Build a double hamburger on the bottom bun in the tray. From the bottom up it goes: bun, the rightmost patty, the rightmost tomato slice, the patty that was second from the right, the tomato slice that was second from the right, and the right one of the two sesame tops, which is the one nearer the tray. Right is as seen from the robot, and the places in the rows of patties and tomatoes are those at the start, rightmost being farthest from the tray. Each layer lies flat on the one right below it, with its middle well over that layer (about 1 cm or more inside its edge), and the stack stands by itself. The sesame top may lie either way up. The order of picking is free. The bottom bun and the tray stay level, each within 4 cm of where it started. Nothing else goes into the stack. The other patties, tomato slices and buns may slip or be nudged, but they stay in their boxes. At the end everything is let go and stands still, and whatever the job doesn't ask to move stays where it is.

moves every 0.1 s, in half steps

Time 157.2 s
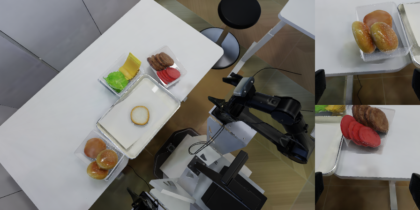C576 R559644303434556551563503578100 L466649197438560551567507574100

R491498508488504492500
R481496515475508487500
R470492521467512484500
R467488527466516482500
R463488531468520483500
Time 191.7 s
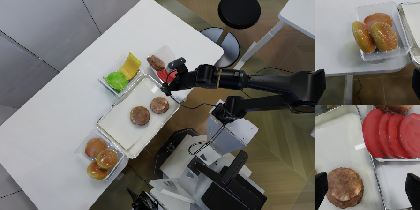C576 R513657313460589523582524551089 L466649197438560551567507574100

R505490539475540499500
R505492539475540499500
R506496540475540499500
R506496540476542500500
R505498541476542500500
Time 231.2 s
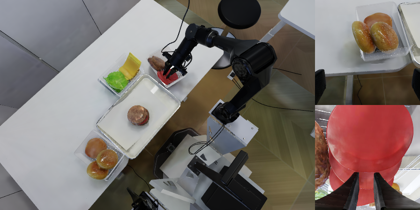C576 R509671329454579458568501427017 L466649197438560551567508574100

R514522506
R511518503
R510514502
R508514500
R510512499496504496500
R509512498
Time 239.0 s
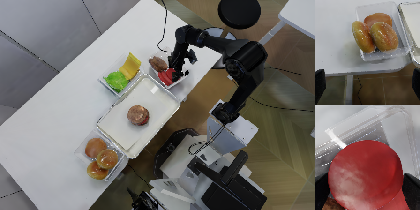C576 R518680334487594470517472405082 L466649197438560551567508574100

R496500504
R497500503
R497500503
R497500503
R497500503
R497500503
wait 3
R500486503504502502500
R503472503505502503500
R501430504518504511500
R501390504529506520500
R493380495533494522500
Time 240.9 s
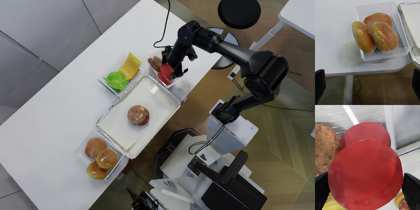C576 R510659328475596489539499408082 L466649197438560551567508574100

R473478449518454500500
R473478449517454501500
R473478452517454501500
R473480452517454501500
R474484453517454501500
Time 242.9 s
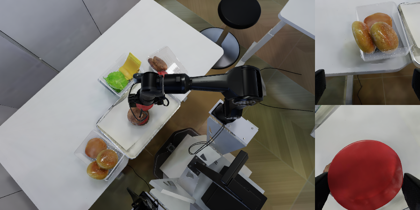C576 R485659290482598503597517518082 L466649197438560551567508574100

R484500479521456497500
R484502479521456497500
R484502479521456497500
R483502481521456497500
R489498491516470497500
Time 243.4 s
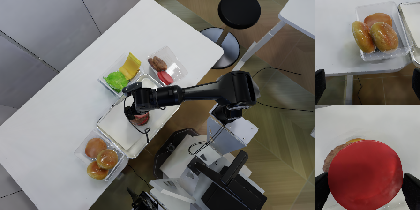C576 R480661284483598508587511548082 L466649197438560551567508574100

R492496494516474497500
R492496494514474498500
R492496494514474498500
R496494498511482498500
R499494501511484498500
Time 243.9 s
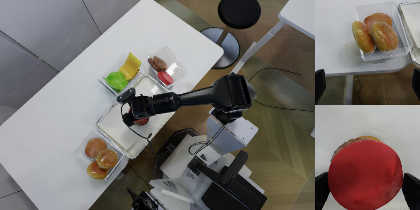C576 R478663280482598512578507562082 L466649197438560551567508574100

R497494503511484498500
R494494500513482499500
R496494498514480498500
R497494500511484498500
R500492506509490498500
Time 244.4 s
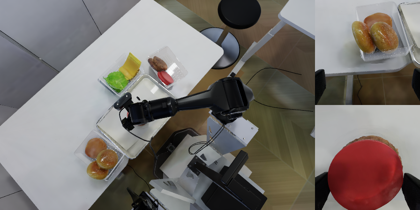C576 R476664278481597514570503571082 L466649197438560551567508574100

R502490509506496500500
R502488511
R505488512
R505488512
R505490512
R504490510
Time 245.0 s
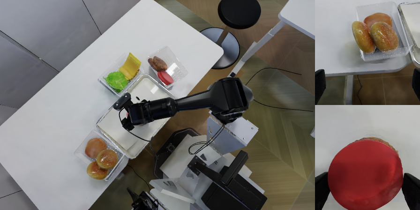C576 R476664278481597516569502572082 L466649197438560551567508574100

R504490507
R504492504
R501492501
R501496501
hold
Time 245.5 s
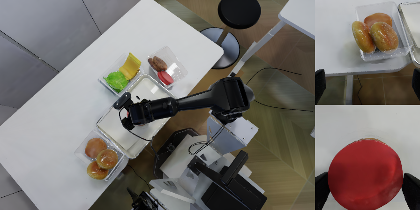C576 R476662279481597516569502573082 L466649197438560551567508574100

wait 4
R501508499503488495500
R503516500508478491500
R503522500509472489500
R503526500509474489500
R503528500509478489500
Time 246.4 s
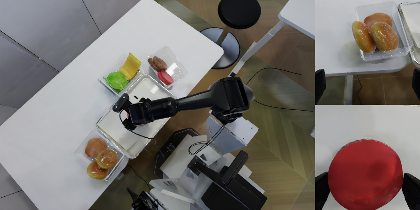C576 R476663279481597518558496581082 L466649197438560551567508574100

R504532499505486490500
R503534497503492492500
R503534497502498493500
R500528497502500496518
R499522499500500497518
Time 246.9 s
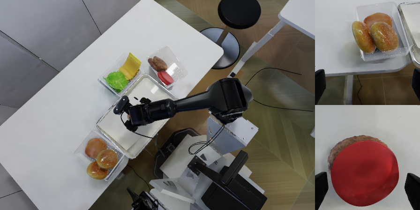C576 R477666280484597519554493584093 L466649197438560551567508574100

R497518497500500500510
R497518497
R497518497
R497514497
R500514497
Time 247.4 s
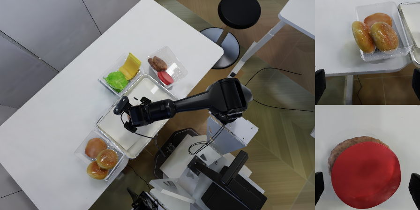C576 R477667279484597519554493584099 L466649197438560551567508574100

R500510497
R500506500
R500502500
hold
hold
R504470496498498504500 L496500504490502495500
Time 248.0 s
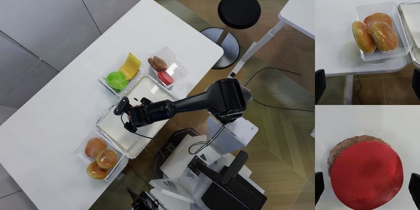C576 R477668279484597519554493584099 L466649197438560550567508574100

R506442492498496510500 L492502509482504492500
R509420489496496514500 L489500512475504490500
R531416499496490517500 L486498515472506490500
R552422513495482515500 L485496519472508490500
R560438519495478512500 L486496520477510489500
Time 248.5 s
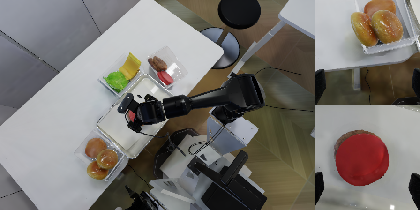C576 R483656279475596516549498587099 L463650199445573540571516569100

R564456526494478514500 L486496523477512489500
R566466535494480514500 L483496523477514489500
R566472538495482515500 L483496523478514490500
R564474539498484518500 L480496526478518490500
R564476542499484520500 L476496524476518492500
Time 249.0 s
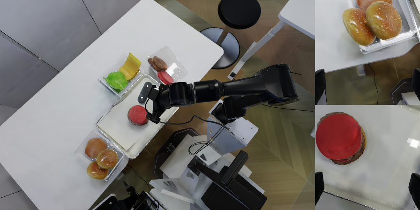C576 R497651287466593510537504593099 L460650203454584530577521560100

R564478542500486521500 L477496526479522492500
R564480542503490524500 L478494533482526492500
R566480543506492527500 L478494536485526492500
R563482543507494529500 L477496534486526494500
R561482544511498530500 L475496535486528494500
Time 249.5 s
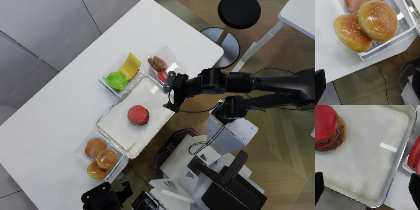C576 R512649298451587511531505595099 L455650208465590524588523542100

R561484544514500531500 L472498538485530495500
R549484537511502528500 L477496534488526495500
R550484538517504528500 L474502537489530494500
R556484541521508532500 L472508541486536491500
R539486529516506524500 L469514546485542489500
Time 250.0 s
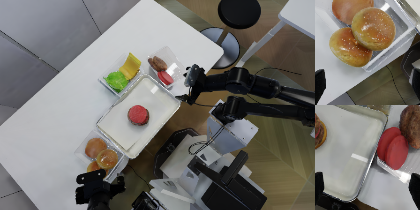C576 R524648307438575523534500594099 L450651215475595520596521519100

R516488512509502513500 L466518546485542489500
R499486501502500509500 L469522544488540489500
R497488500501500507500 L472522538491536490500
R496490498500500506500 L478520533493530490500
R497490497 L486510523497518494500
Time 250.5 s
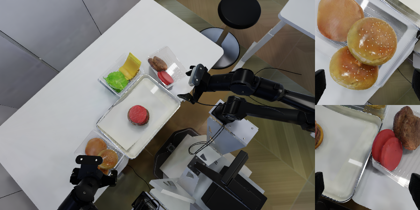C576 R526647307435572524535499594099 L444656221488598515599514492100

R499492499 L490508519499514496500
R497494500 L489508518499512496500
R499494501 L490508519500514494500
R499496501 L490508519502514496500
L492508518502514496500
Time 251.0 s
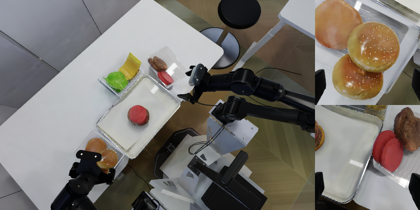C576 R525647307435572524535500594099 L442658224492599514598510483100

L489508518499512496500
L491508516499510496500
L495504512500506497500
L500500508
L500498508
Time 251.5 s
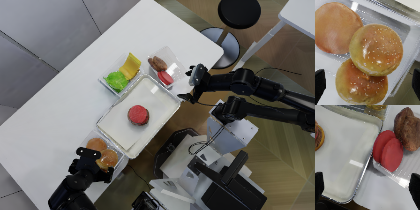C576 R525647307435572524535500594099 L441660225494599513597509478100

L501498507
L501498507
L500498506
L501500504
hold
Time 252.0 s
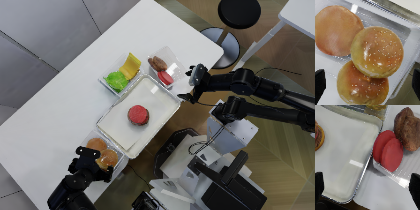C576 R525647307435572524535500594099 L440659226495599514597508478100

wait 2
L501510501500514494500
L501518501499530490500
L503524503498540486500
L504526502498544483500
L506526500498544486500
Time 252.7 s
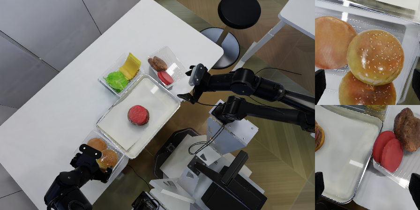C576 R525647307435572524535500594099 L440664227505599514590502457100

L507524499501542489500
L507524499502542490500
L506524500500542492500
L507524499499530490500
L509522498498516491500
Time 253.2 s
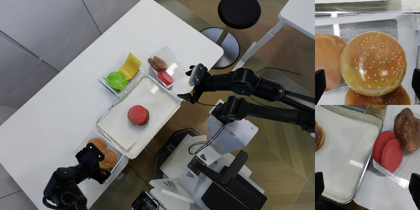C576 R525647307434572524535500594099 L440669228514598513575498434100

L509518498496506493500
L509518498496502493500
L510518496495502491500
L510520496495500491500
L509516498496500493500
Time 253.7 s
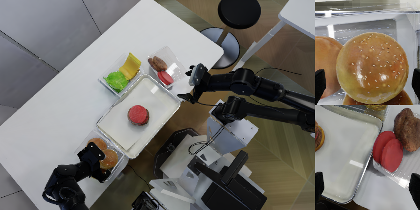C576 R525647307434572524535500594099 L441672228518598511575493434100

L509510498497500494495
L509506498497500497495
L507504496499502499495
L507504496499502499495
L507504496499500499495
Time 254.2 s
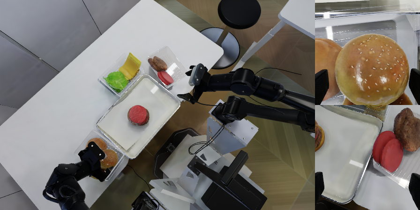C576 R525647307434572524535500594099 L441673228519598510574492433092

L507504496499500499495
L504502496499500499495
L503502497500500500495
L501500499500500500495
L500500500500500500495
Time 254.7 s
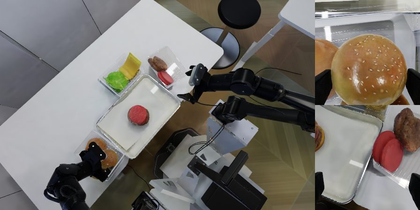C576 R525647307434572524535500594099 L442673228520597510574491434085

L500498500500500500495
L500498500500500500495
L500498500500500500495
L500498500500500500507
hold
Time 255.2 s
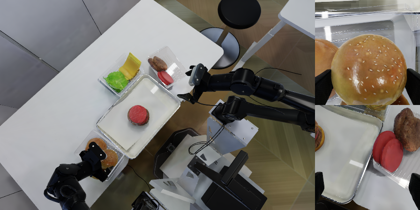C576 R525647307434572524535500594099 L442673228520597510574491434083

hold
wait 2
L500484503511490503500
L500470503521480508500
L500460506529474512500
L498460507533470513500
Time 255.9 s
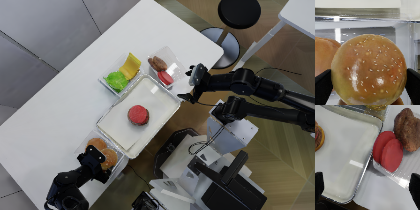C576 R525647307434572524535500594099 L443669228515597522580501440083

L497460508535470512500
L497460511535470512500
L498464513535468512500
L499466514535468512500
L504468523538470509500
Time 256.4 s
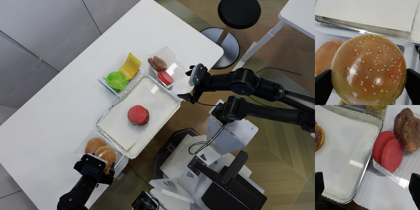C576 R525647307434572524535500594099 L444661230501589546590519461083

L508466530539472508500
L521466548541480504500
L532466560542486502500
L527476551531492502500
L530480554529494496500
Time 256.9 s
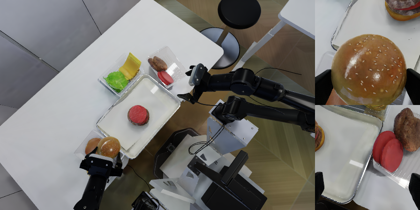C576 R525647307434572524535500594099 L451656240494575566593529476083

L535482560527496492500
L539484564528498489500
L542488567525496483500
L543492569524494479500
L539498564520494477500
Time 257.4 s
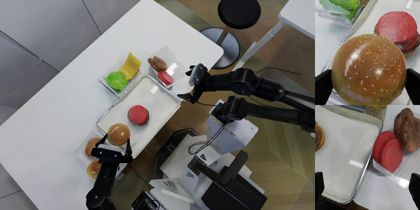C576 R525647307434572524535500594099 L461653253502562579595523480083

L539506564514492474500
L540510566510492472500
L540514566507492472500
L524512548505492479500
L519510542504492483500
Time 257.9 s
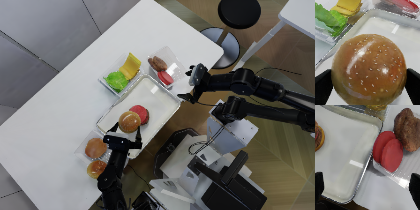C576 R525647307434572524535500594099 L470655265509556583599507484083

L516510539501494486500
L516510536499494487500
L511506533499494490500
L507502529499494493500
L504502526500494494500
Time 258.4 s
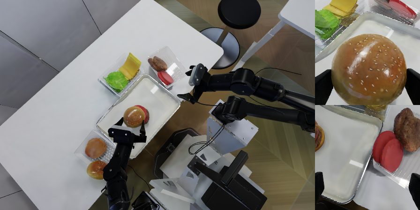C576 R525647307434572524535500594099 L474657271512556582599500486083

L504502523500494494500
L503502521500496494500
L503502521500496494500
L503500521
L499500517
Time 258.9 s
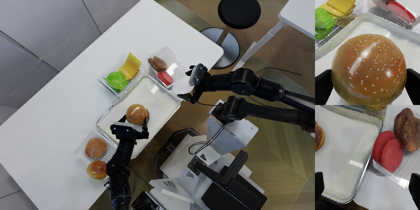C576 R525647307434572524535500594099 L476658274513556582599495488083

L495498512
L494498508
L494496508
L495496507
L495498507
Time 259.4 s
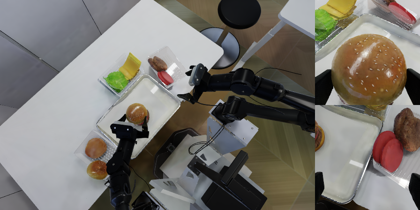C576 R525647307434572524535500594099 L476658275512555582599495488083

L494498505
L497500503
hold
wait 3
L500510500499500499500
L499516499496502498500
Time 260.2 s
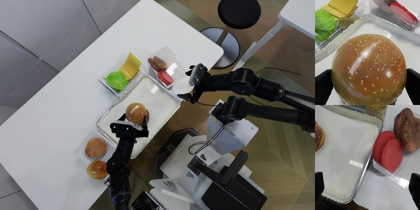C576 R525647307434572524535500594099 L475659275512556582599495489083

L500520497
L503520497494502500500
L504516496
L504518496496502498500
L503522495494502500500
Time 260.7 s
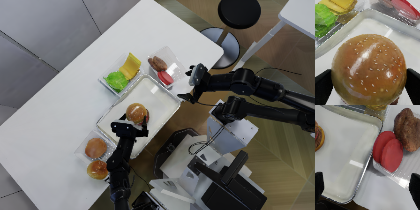C576 R525647307434572524535500594099 L475662276512558581599495489083

L503522495493502498500
L503516495496502498517
L503512495496502498517
L505508493497504500510
L506506495
